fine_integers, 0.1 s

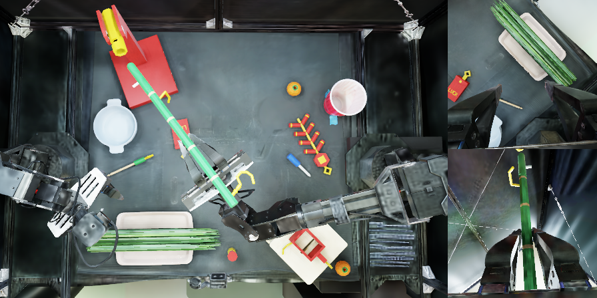R 47 57 387, 77 58 26, -60 80 1, 14. L -94 247 227, -31 -38 -87, -77 64 -1, 62. Camera -6 4 1005, 6 -2 -100, 0 -100 2
4659,5719,38698,-4141,12592,5604,1371,-9420,24685,22699,11273,-24081,3079,6240

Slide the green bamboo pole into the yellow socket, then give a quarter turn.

4418,7576,38275,-3745,12694,5076,0,-9400,24701,22677,11277,-24083,3077,6240
